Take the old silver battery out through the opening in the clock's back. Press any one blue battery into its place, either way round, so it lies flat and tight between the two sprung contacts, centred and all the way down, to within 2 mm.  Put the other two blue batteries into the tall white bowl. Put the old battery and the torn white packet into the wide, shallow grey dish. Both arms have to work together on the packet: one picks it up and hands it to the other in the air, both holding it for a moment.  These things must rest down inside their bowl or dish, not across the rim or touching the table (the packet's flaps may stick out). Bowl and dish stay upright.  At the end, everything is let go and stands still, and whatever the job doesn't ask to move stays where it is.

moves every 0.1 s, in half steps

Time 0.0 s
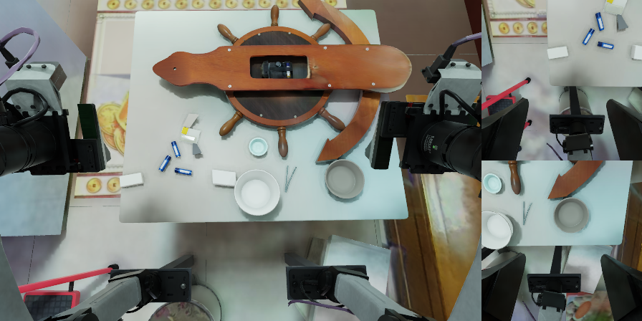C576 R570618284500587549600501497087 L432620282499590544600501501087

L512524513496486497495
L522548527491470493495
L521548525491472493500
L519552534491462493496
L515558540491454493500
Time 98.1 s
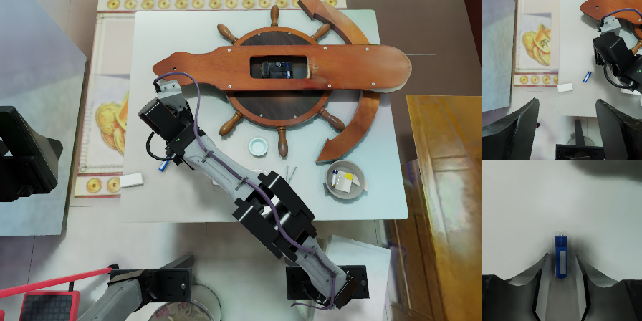C576 R460691323481573566596499528028 L433588277493561579600508503063

R499508496
R499506496
R499504496
R497502496
hold
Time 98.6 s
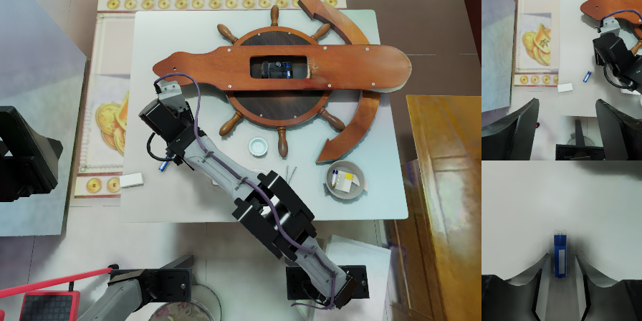C576 R460692323481574565596499529028 L433588277493561579600508503063

hold
hold
R500500500500498502472
R500500500500498502472
R500498502500500500486
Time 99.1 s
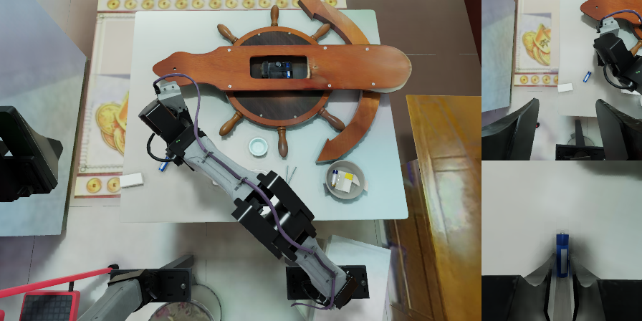C576 R459692323480573565595499530014 L433588277493561579600508503063

R502500500498500500487
R504498499498500500487
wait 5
R511472489
R519446479
R539438461496500497490
R557430446496502497490
R561424446498502500490
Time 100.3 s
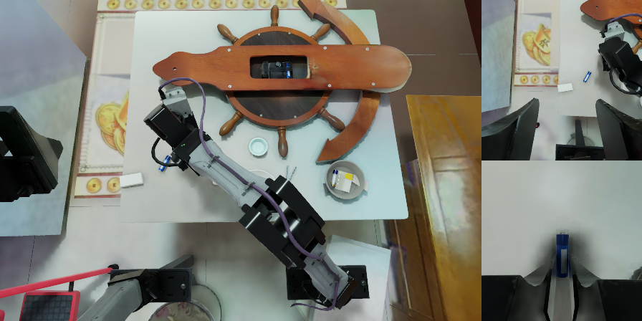C576 R464691317482577561595498531014 L433588277493561579600508503063

R558416448501502504490
R554416453501502506490
R554422453
R558428450501504504490
R562432448498504502490
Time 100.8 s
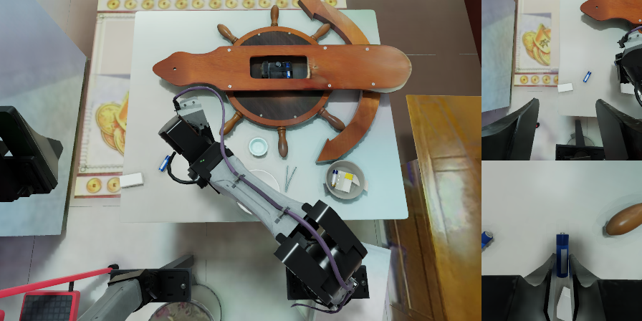C576 R477682304482579558595498532014 L433588277493561579600508503063

R560434450
R564436447498506502490
R568438447498506502490
R566440447498506502490
R568442447498506502490
